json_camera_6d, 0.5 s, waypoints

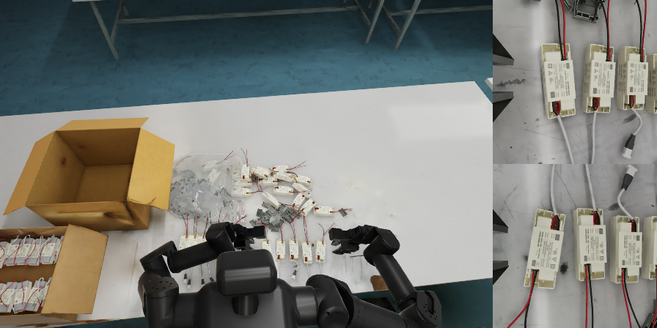R 404 380 1312, -35 51 79, 2 -83 55, 27. L 21 372 1317, 41 51 76, -1 83 -55, 27. Camera 1375, 0 -55 -83
{"right": {"position": [0.404, 0.380, 1.312], "rotation": [-0.937, -0.205, -0.283, 0.016, -0.834, 0.551], "gripper": 0.027}, "left": {"position": [0.021, 0.372, 1.317], "rotation": [0.911, -0.215, -0.351, -0.014, 0.835, -0.550], "gripper": 0.027}}

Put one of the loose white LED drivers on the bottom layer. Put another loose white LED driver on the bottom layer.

{"right": {"position": [0.403, 0.382, 1.317], "rotation": [-0.936, -0.206, -0.284, 0.017, -0.835, 0.550], "gripper": 0.026}, "left": {"position": [0.035, 0.375, 1.321], "rotation": [0.912, -0.215, -0.348, -0.013, 0.836, -0.549], "gripper": 0.026}}
